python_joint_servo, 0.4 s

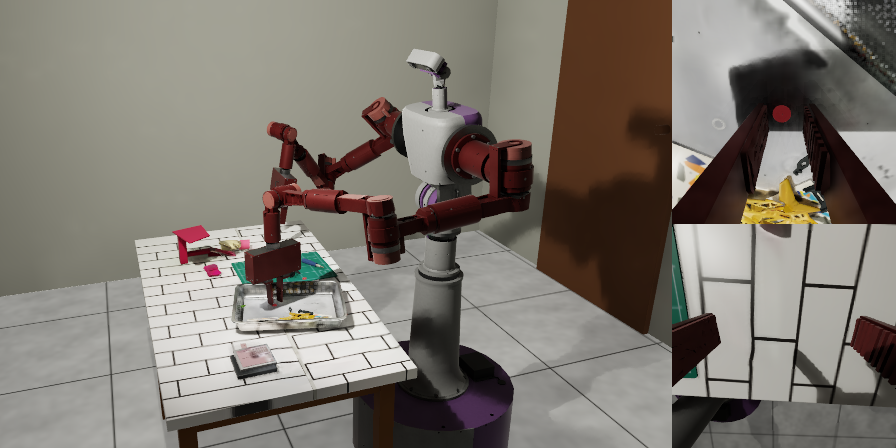R joints 141 -51 -103 -109 54 129 29, 416 -397 98, 17 0 -98, 0 -100 0, 92. L joints 0 87 7 -66 -88 82 6, 560 86 24, 0 1 -100, -94 -34 0, 23. Camera 956 1676 847, -32 -88 -34, -94 34 0
right.servo_j([2.465, -0.891, -1.802, -1.900, 0.950, 2.248, 0.499])
right.gripper.move(0.092)
left.servo_j([-0.005, 1.523, 0.127, -1.149, -1.534, 1.426, 0.113])
left.gripper.move(0.023)

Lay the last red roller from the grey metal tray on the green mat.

left.servo_j([0.007, 1.520, 0.138, -1.146, -1.519, 1.404, 0.107])
